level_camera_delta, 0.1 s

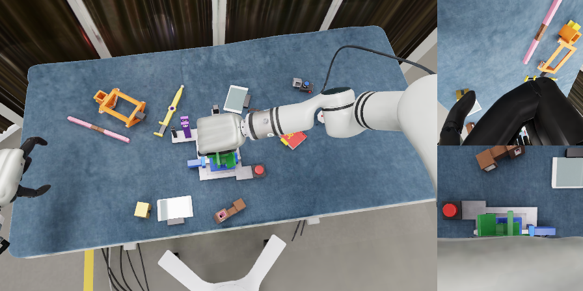R -4 658 233, 3 96 -26, -99 -1 -13, 5, tips -14 100 100, -34 109 130, -30 86 77, -42 86 60, -61 81 54. L -376 579 174, 42 83 38, -4 -40 92, 84, tips 16 77 130, 33 148 143, 31 83 84, 45 84 67, 61 81 58. Camera 760, 0 93 36, 100 0 0

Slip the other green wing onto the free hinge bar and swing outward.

R503508503501501499495t500500500i500500500r500500500 L499501500500500500506t500500500i500500500
